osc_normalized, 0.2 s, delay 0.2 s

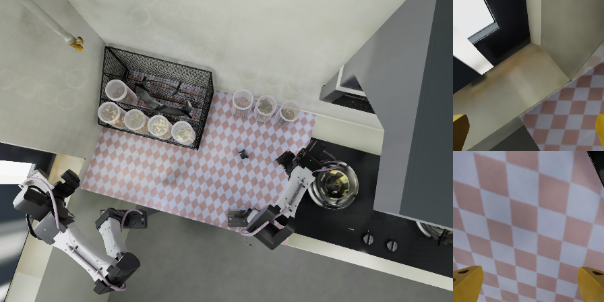R 213 -432 62, 4 6 -100, -78 -62 -7, 71. L 157 441 203, 50 49 -71, 64 -76 -7, 94. Camera 149 -195 1113, 13 2 -99, -1 -100 -2

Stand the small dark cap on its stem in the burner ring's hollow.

[0.074, 0.156, -0.008, 0.061, 0.056, -0.036, -0.52, 0.000, 0.000, 0.000, 0.000, 0.000, 0.000, -1.00]
